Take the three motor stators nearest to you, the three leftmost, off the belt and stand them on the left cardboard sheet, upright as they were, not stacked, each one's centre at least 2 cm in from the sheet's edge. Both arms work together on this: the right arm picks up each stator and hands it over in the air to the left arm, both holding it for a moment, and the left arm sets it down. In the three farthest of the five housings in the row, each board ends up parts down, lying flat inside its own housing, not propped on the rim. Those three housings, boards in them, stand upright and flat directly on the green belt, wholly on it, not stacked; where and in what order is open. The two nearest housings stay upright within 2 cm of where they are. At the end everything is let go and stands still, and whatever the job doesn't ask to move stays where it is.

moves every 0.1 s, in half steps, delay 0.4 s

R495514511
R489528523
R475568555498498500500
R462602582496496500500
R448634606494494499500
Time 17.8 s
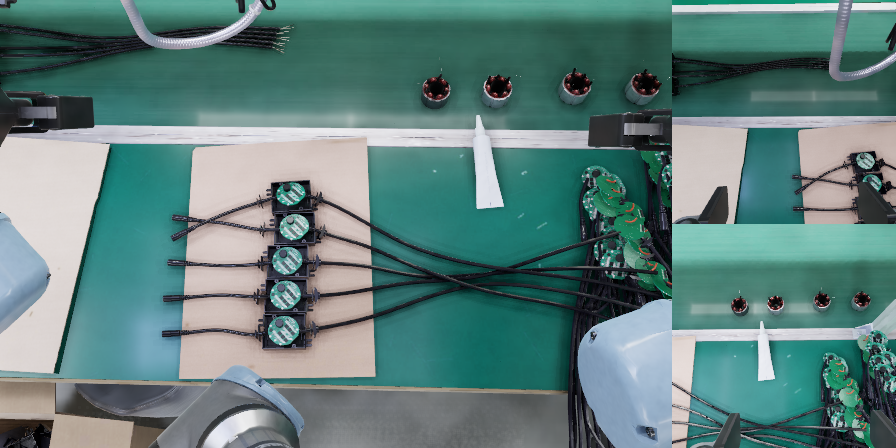C570 R572643325501589545600500498087 L424637329499586550600501499088

R440654622494494499500
R435668631494492499500
R433674635494492499500
R433678637494492499500
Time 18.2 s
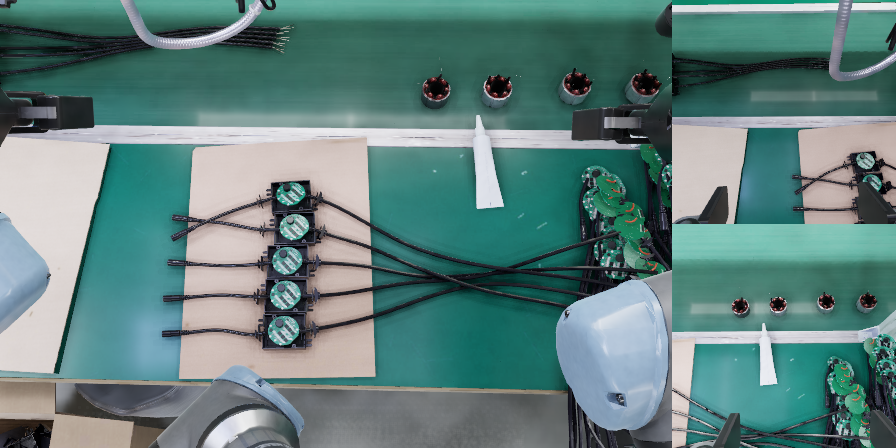C570 R569650331501589545600500498087 L424637329499586550600501499088

R432678639494492501500
R432680639494494501500
R432680639494494501500
R430678640492494499500
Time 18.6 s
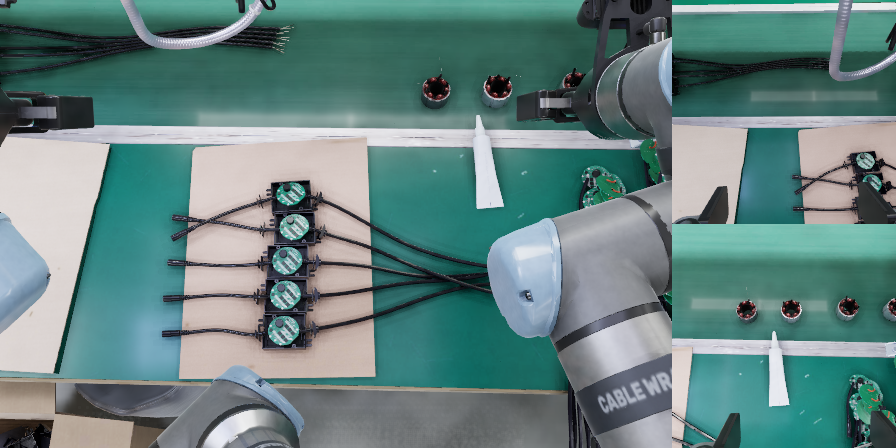C570 R562669346500591542600500501087 L424637329499586550600501499088

R430678640492492499500
R428672644488494499500
R428672644484496500500
R431658636480498500500
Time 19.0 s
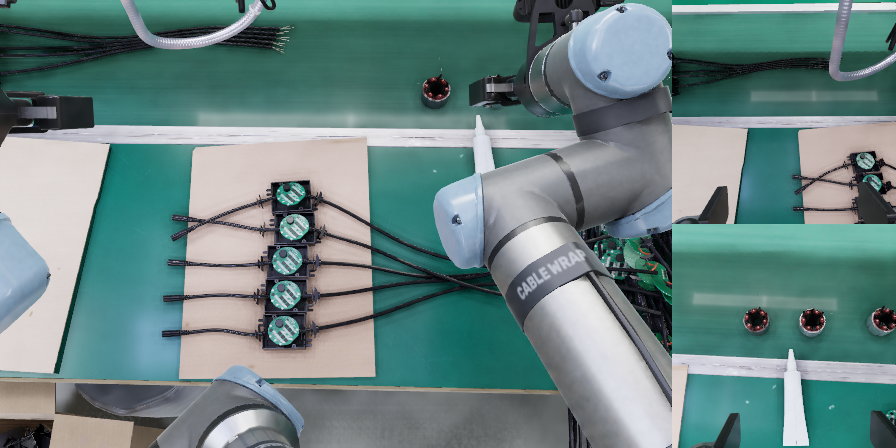C570 R554690363498592540600500504087 L424637329499586550600501499088

R434646627478498499500
R447616600482498500500
R458590577484500498500
R474560549490500499500
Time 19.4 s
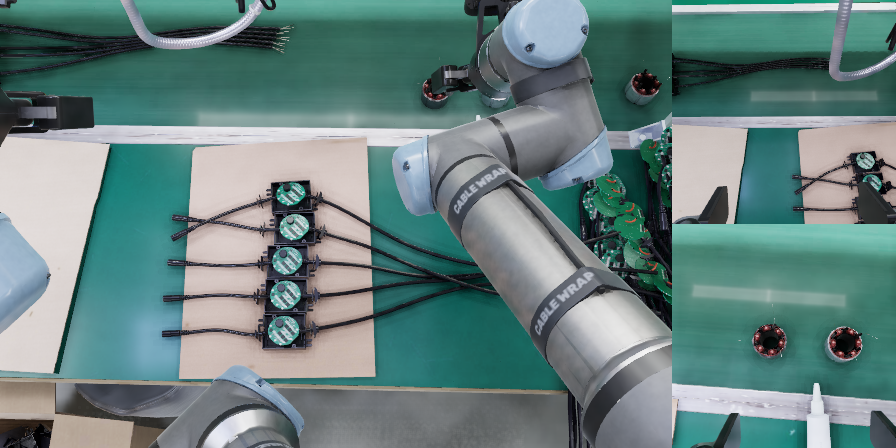C570 R545711380498594535600500506087 L424637329499586550600501499088

R484536530494500499500
R490518517
R495510507
R496504503
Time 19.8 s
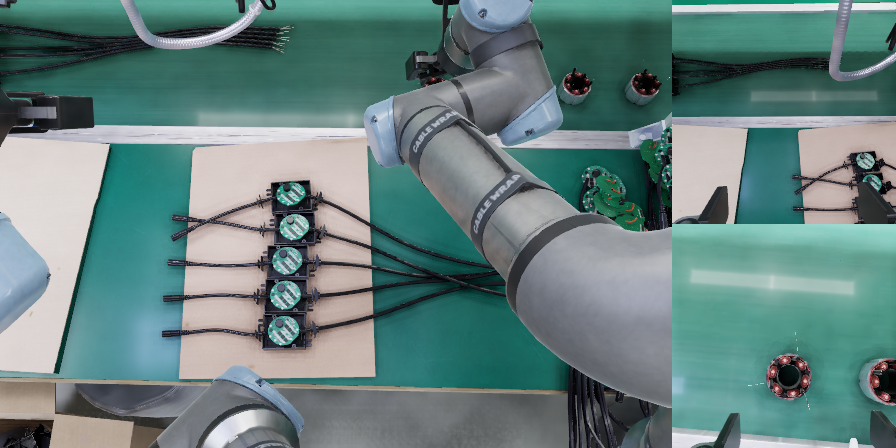C570 R539725393498596528600500507087 L424637329499586550600501499088

hold
hold
hold
hold
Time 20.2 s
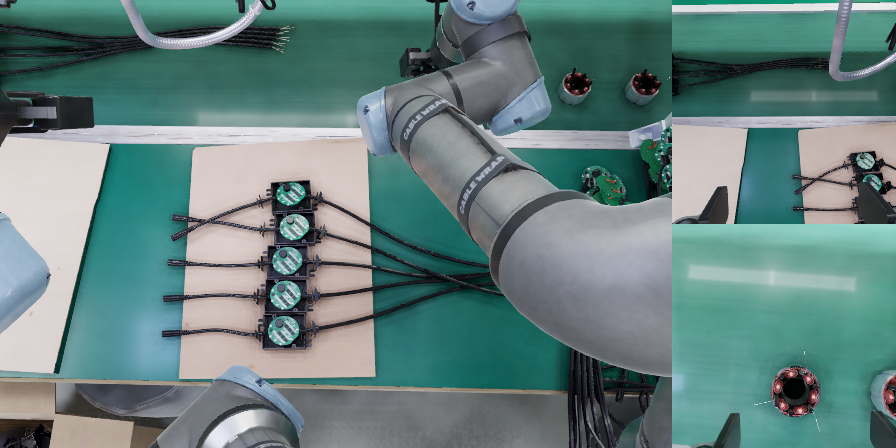C570 R538729396498597526600500507087 L424637329499586550600501499088

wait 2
R500516500500500500490
R500534502500500500490
R499562506500500500482
R499586510500500500482
R498594514500500500487
R498594518500500500490
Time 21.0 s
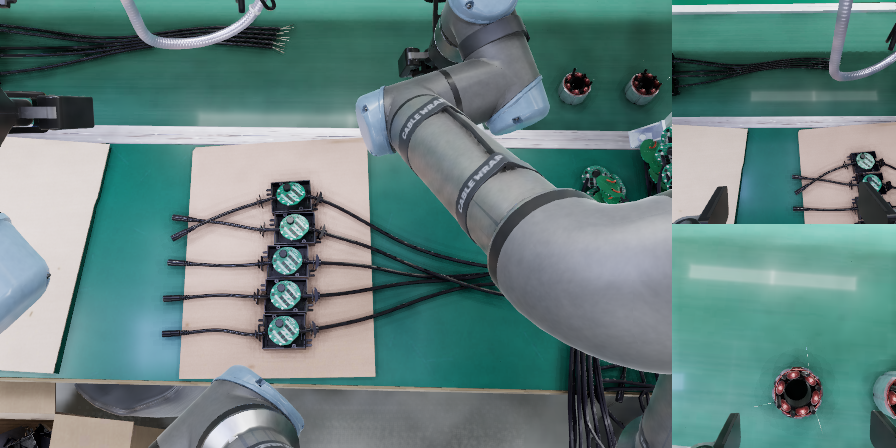C570 R537729396498597526600500507087 L424637329499586550600501499088

R500576516500500500492
R500560512500500500495
R503538510500500500488
R501522506500500500488
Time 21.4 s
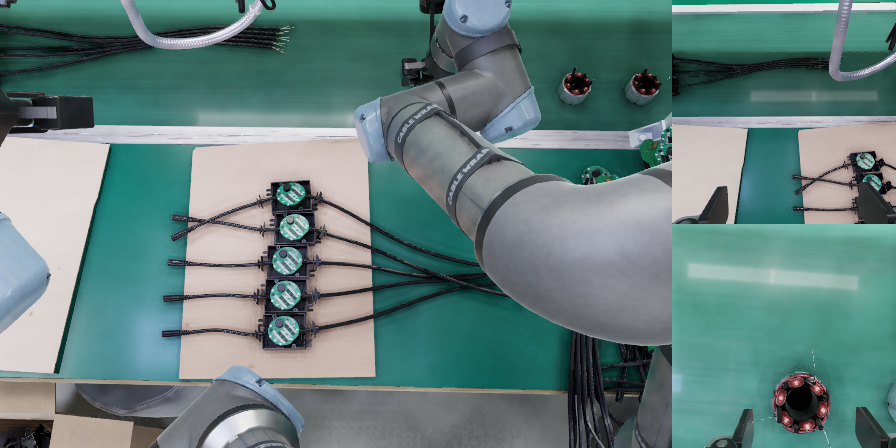C570 R537738397498597526600500507071 L424637329499586550600501499088

R501510504500500500460
R502502502500500500460
R502498502500500500460
R502498502500500500460
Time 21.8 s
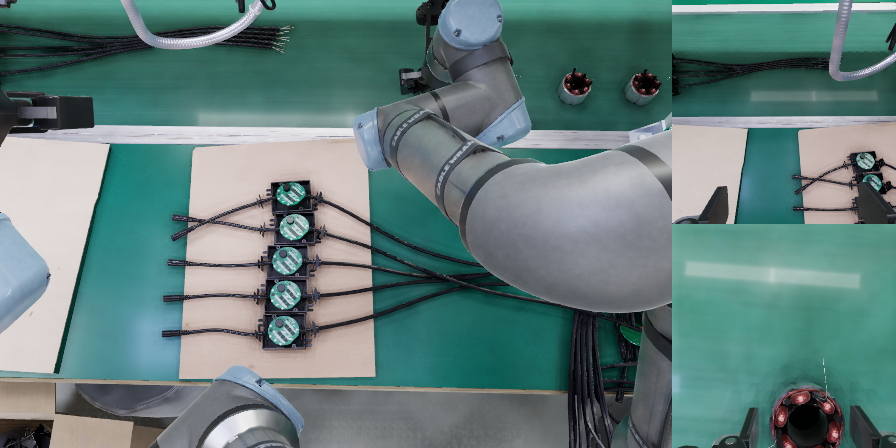C570 R536746399498597526600500507064 L424637329499586550600501499088

R502498500500500500460
R504498500500500500460
R504498500500500500460
hold
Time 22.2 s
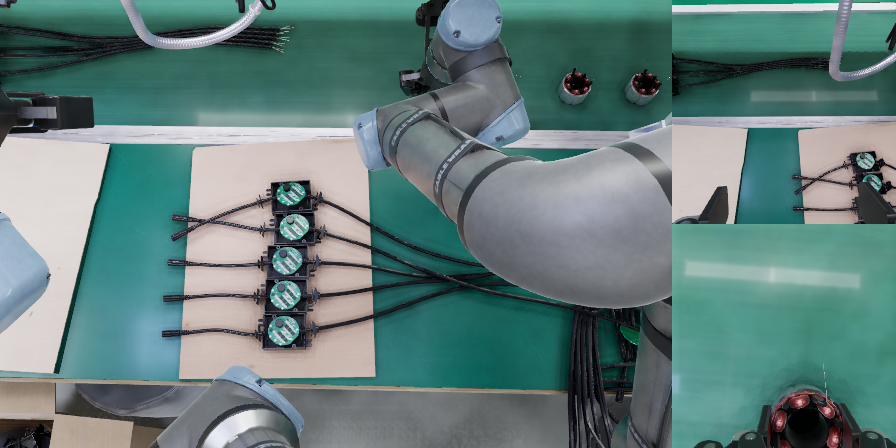C570 R536747399498597525600500507047 L424637329499586550600501499088

hold
hold
hold
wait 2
R498480498 L506518503504510497500
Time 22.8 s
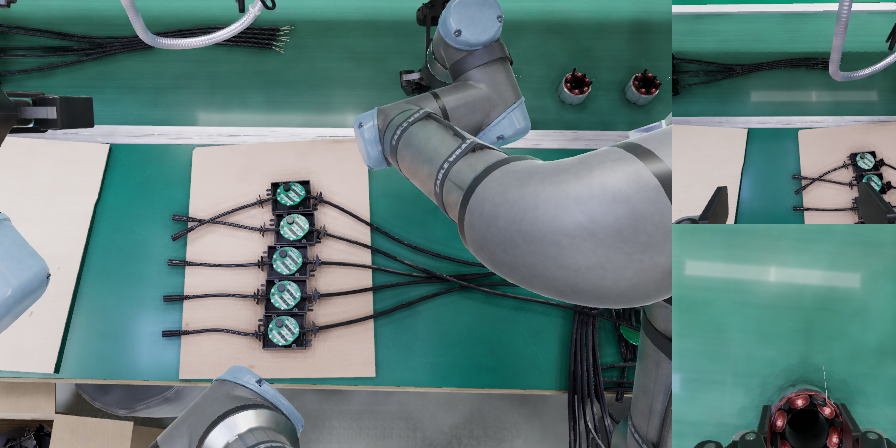C570 R537747399498597525600500507047 L424637329499586550600501499088

R499460496 L509534507509518493500
R481420473 L522576515518542482500
R462386453 L532614522526560473500
R420394417 L541644529534578466500
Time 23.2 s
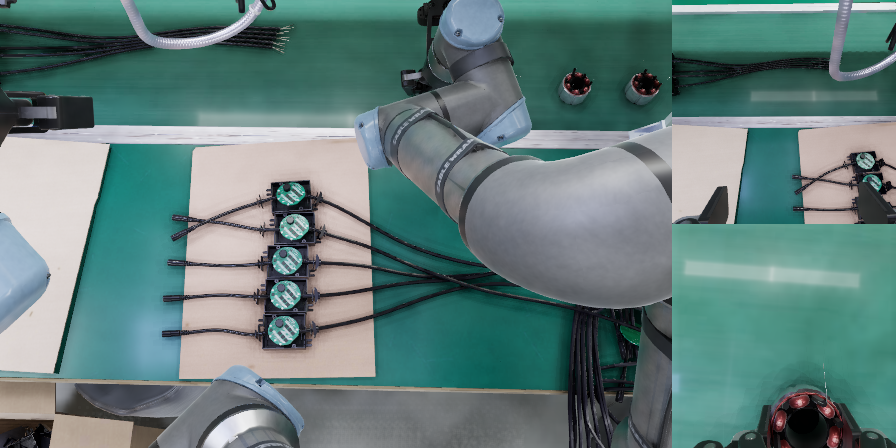C570 R537746399498597525600500507047 L425637329500586550600501499088

R385416385 L546664532541588463500
R356442363 L548672534545594459500
R339464349 L548678534548596458500
R330474342 L550680534548598456500
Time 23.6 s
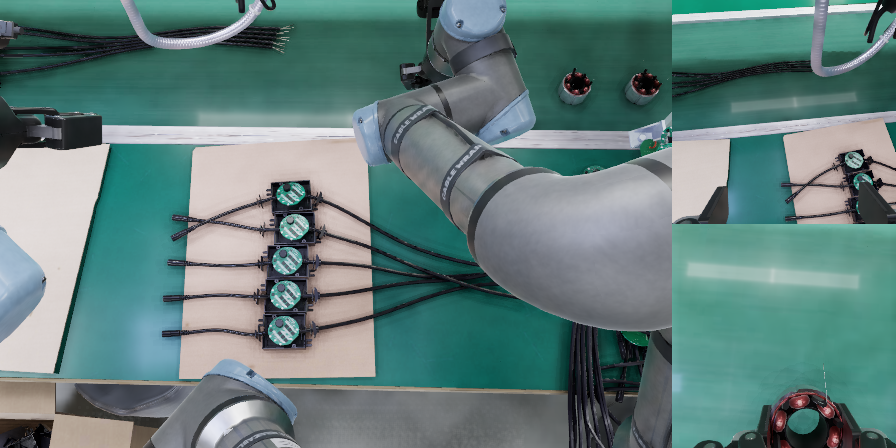C570 R535738397498597526600500507047 L427645331513583554599495484088

R327480337 L550680532548598456500
R325484335 L555680531546598455500
R325484335 L559678530546600455500
R338486347 L565672526546600455500
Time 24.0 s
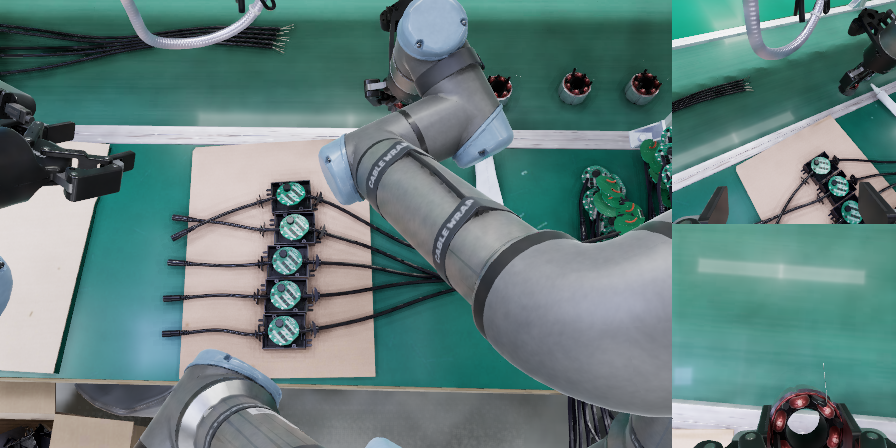C570 R519729382498597526600500507047 L432666335548569554583486446088

R348488358 L570666523546600455500
R379490386 L588666521537582462500
R406494410 L604666521530564469500
R441496440 L617652519519542480500
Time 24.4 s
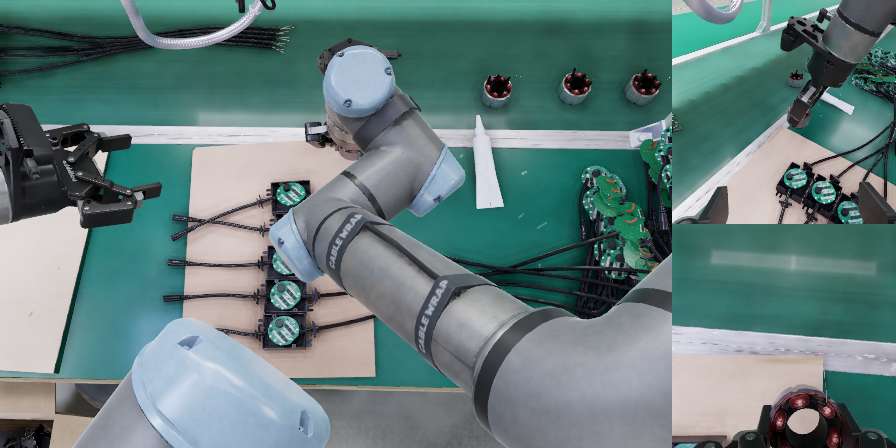C570 R498727363498597526600500507047 L439688339579548539550487415088

R464500463 L625636518512524487500
R482500480 L607604513507512495500
R491502489 L590576507502506496500
R497502494 L560548503
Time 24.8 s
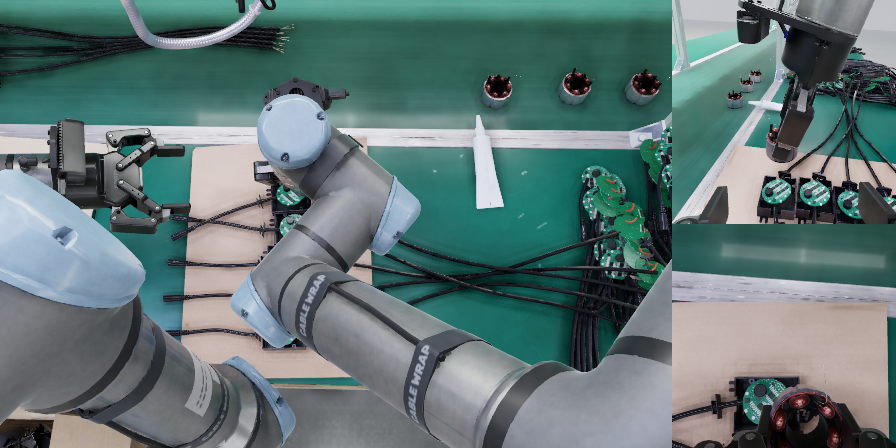C570 R482725349498597526600500507047 L448708342594530513515497401088

R499502496 L538528501
L522516501
L512508500
L506504501
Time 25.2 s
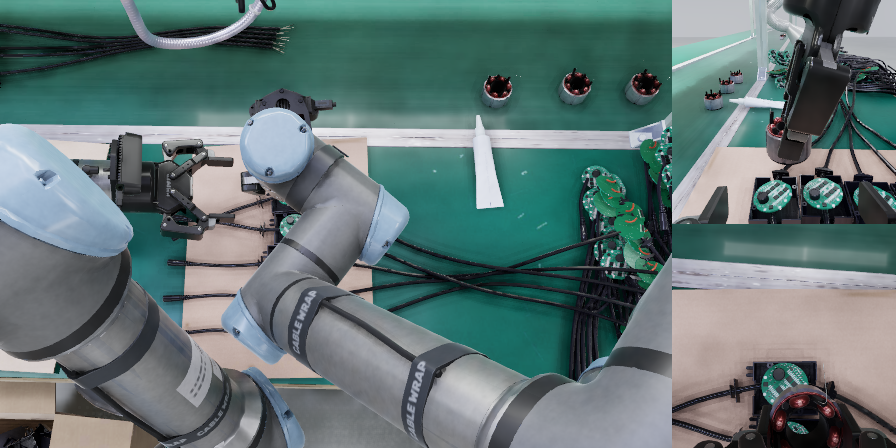C570 R479725346498597526600500507047 L461721344596526507508500400088

hold
hold
hold
hold
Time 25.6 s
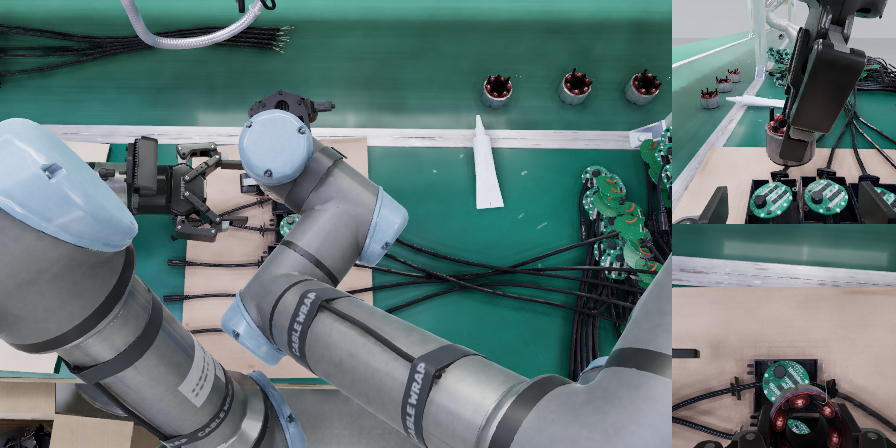C570 R479725345498597525600500507047 L464724344596526507507500400088

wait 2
L518498500500500500494
L538498501500500500494
L576498503500500500483
L606496505500500500483
L606496505500500500484
L596496504500500500485
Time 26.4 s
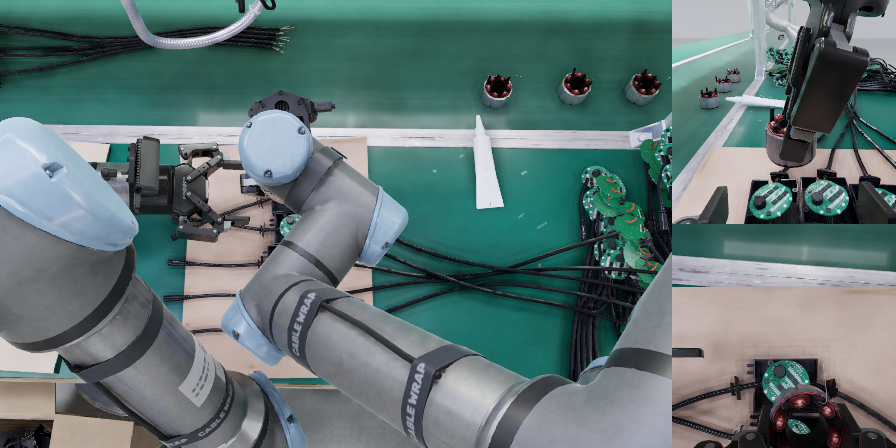C570 R479725345498597525600500507047 L465724344596526507507500400087

L566496502502500500489
L542496501502500500490
L522496499502500500486
L510498499500500500486
